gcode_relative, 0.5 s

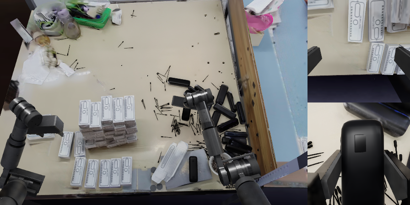R 664 -206 82, 40 -9 -91, -23 -97 -1, 38. L 460 409 231, 3 -3 -100, 0 -100 3, 80. Camera 25 -41 1354, 46 1 -89, -2 -100 -1

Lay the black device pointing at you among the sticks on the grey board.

T1 G91 G1 X-64.2 Y1.7 Z-10.3 A0.9 B0.4 C5.3 S30.8
